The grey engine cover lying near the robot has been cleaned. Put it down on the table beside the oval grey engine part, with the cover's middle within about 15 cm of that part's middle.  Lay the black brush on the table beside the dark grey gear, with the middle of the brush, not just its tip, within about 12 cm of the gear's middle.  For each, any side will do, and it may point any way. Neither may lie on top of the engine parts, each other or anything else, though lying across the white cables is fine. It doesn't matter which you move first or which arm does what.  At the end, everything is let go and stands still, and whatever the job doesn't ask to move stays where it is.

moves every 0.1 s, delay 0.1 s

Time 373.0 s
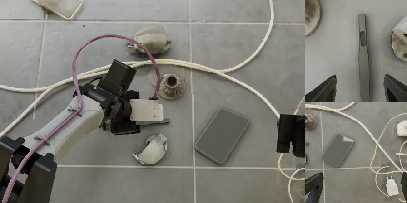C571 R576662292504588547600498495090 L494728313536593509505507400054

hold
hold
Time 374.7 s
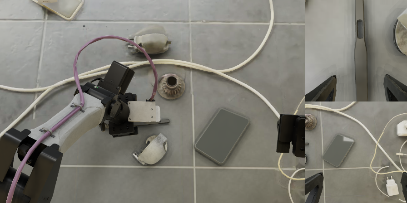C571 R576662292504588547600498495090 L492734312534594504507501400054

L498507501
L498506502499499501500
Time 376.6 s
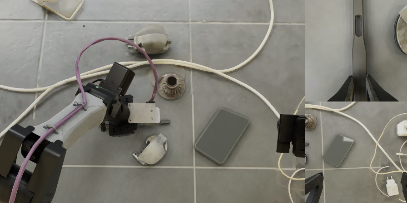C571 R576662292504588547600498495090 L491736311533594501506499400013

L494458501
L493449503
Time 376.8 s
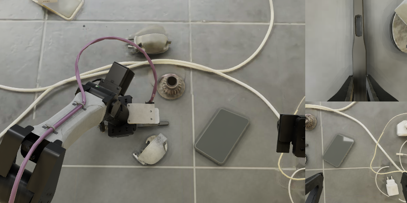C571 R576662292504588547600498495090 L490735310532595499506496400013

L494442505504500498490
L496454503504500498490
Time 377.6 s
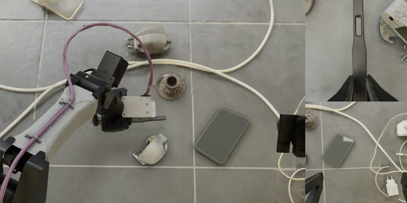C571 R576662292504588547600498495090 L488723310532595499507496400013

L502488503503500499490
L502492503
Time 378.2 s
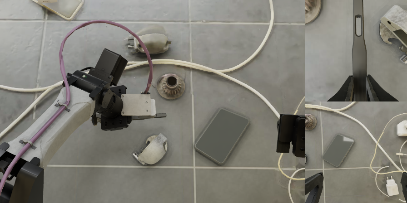C571 R576662292504588547600498495090 L488720311533594502507499400013

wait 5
L510501507
L520502513
L534510521500501500490
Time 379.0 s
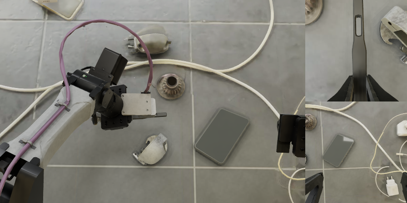C571 R576662292504588547600498495090 L489719312533594502507500400013

L543522522
L536535517497500502490
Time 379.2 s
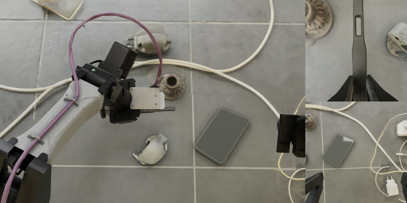C571 R576662292504588547600498495090 L496718316535594503505502400013

L527541513497499502490
L514538508498498502490
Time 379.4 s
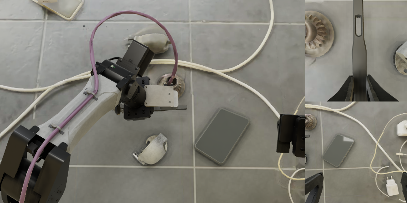C571 R576662292504588547600498495090 L503723318534594501503500400013

L507533508499497501490
L504525507
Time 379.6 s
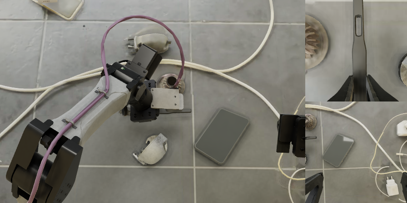C571 R576662292504588547600498495090 L506729318533594499502498400013

L503521505
L501520503
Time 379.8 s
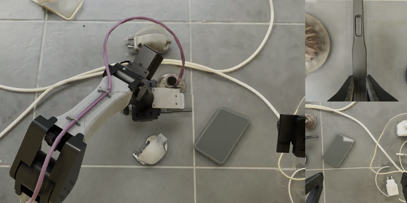C571 R576662292504588547600498495090 L507731319534594500503499400013

L499520500
L498521498498499502490
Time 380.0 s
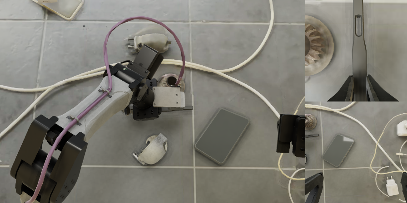C571 R576662292504588547600498495090 L507731320535594502504500400013

L497520497498499503490
L496519496498499503490
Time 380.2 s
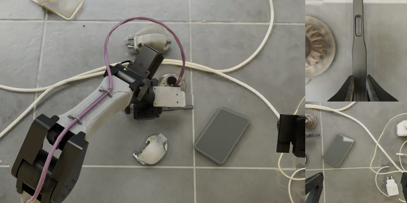C571 R576662292504588547600498495090 L507732321535594502504501400013

L496518496498499503490
L496518495497499503490
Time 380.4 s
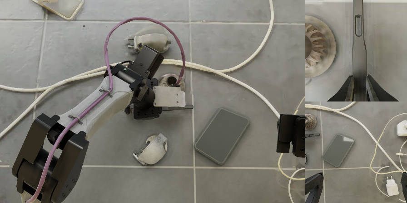C571 R576662292504588547600498495090 L507732321535594503504501400013

L495517494497499503490
L495517494497499503490
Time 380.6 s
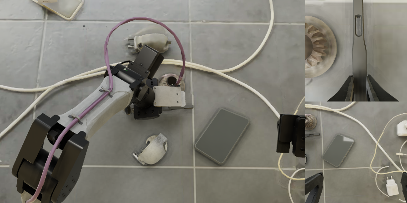C571 R576662292504588547600498495090 L507732321535594503504502400013

L496515495497499502490
L498510497
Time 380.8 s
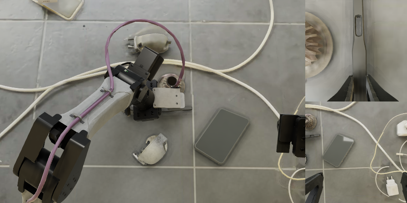C571 R576662292504588547600498495090 L507735320533594501505500400013

L499504499
L500501500
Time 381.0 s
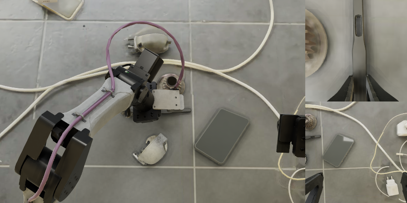C571 R576662292504588547600498495090 L506736320533594501505499400013

hold
hold
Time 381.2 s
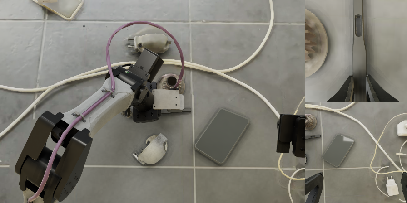C571 R576662292504588547600498495090 L506736320533594501505499400013

L500499499
L499497499
L499497499500500500522
L499497499500500500522
L497483499500500500518
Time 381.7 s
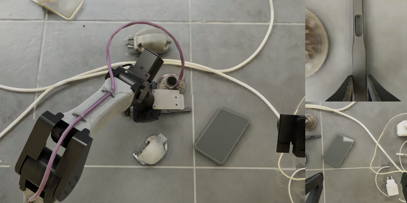C571 R576662292504588547600498495090 L506736320533594501505499400024

L494470500
L492450496500492502500
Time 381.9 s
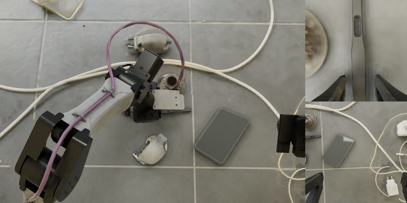C571 R576662292504588547600498495090 L506736320533594500505499400033

L490431492501484502500
L492426483503474502540
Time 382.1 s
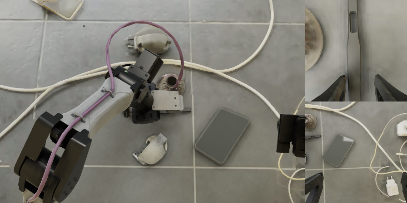C571 R576662292504588547600498495090 L505734318531595499508496400033

L494431474504467502540
L495455458501463504538
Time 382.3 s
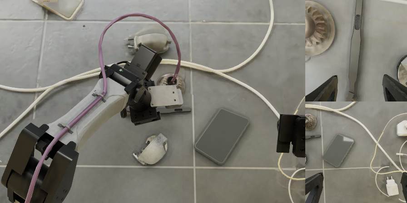C571 R576662292504588547600498495090 L504723317530595506520499402062

L495477452498461505518
L493489451497458505509
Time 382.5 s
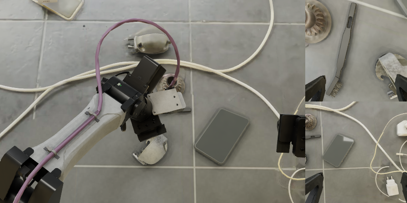C571 R576662292504588547600498495090 L504717308527596510535500406084

L493490454498457504500
L496488465502464502500
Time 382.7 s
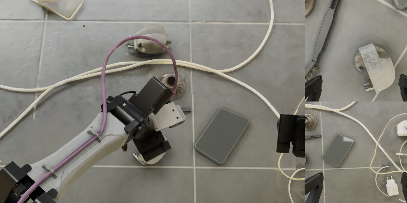C571 R576662292504588547600498495090 L503719298519598510551499414089

L499487473504472500500
L500491488505481498500
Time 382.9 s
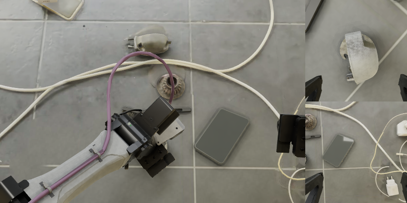C571 R576662292504588547600498495090 L503719290515598511563499422089

L499495498505487498500
L500493506505492497500
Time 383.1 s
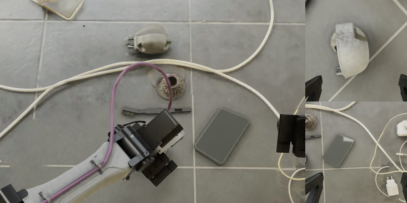C571 R576662292504588547600498495090 L503720286513598512569500428089

L501489508505495497500
L502487508505498497500
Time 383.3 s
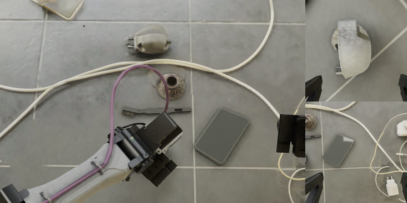C571 R576662292504588547600498495090 L502721286513598513572500430089

L501487506504499498500
L501487505504499498500
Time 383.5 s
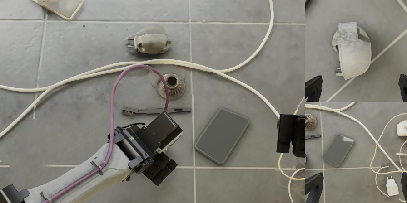C571 R576662292504588547600498495090 L503721286513598514572500431089

L500487505504499498500
L501488505504499498500
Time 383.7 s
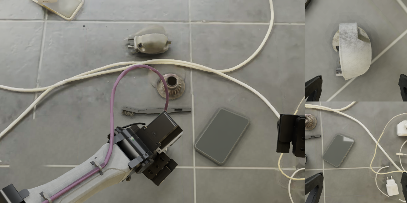C571 R576662292504588547600498495090 L503720287513598514572500431089

L501489504503499499500
L501494503
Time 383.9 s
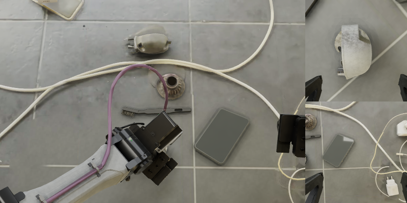C571 R576662292504588547600498495090 L503719287514598516573501431089

L501497502
L501498501
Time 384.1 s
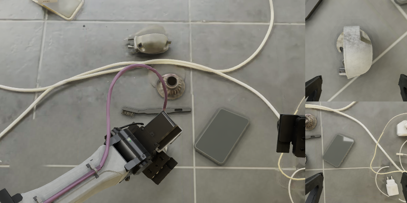C571 R576662292504588547600498495090 L503718287514597517573501432089

L501498501
hold
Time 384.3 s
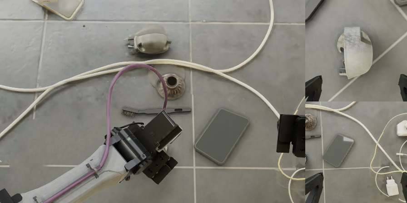C571 R576662292504588547600498495090 L503718288514597518573501432089

hold
hold
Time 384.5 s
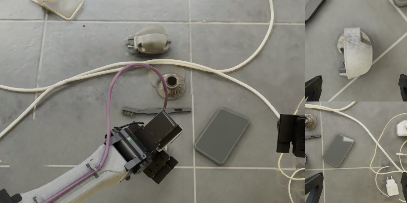C571 R576662292504588547600498495090 L503717288515597518573501432089

hold
hold
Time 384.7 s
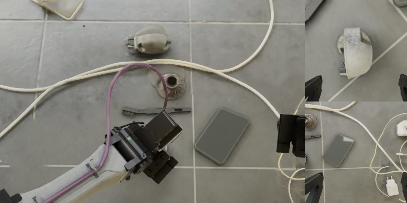C571 R576662292504588547600498495090 L503717288514597518573501432089

L502512502
L503522504500498500500
L505533506
L504543506
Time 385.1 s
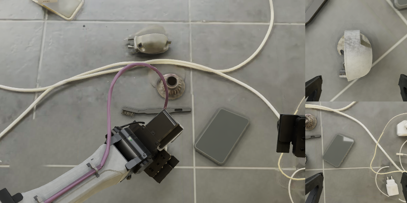C571 R576662292504588547600498495090 L504718289515597518574501432089

L502542504
L502534504
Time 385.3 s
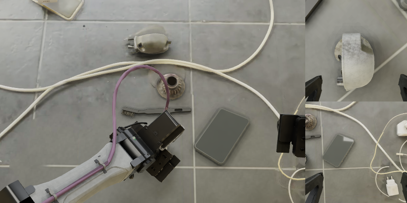C571 R576662292504588547600498495090 L505724289514597518574501433089

L502524504
L501519503
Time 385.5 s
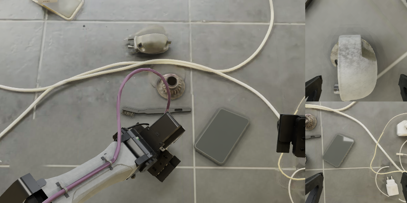C571 R576662292504588547600498495090 L505728290514597518574501433089

L499517501
L497516498
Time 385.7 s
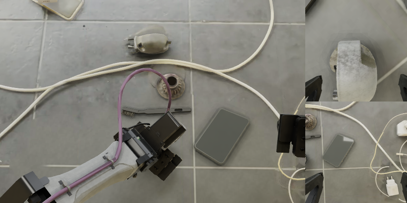C571 R576662292504588547600498495090 L506728291516597519574501433089

L495514497
L494514497
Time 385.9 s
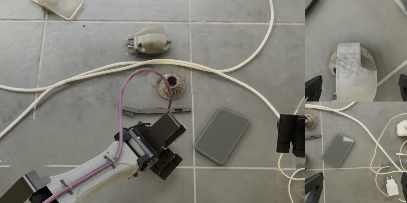C571 R576662292504588547600498495090 L507729291516597519574501433089

L494514496
L494514496
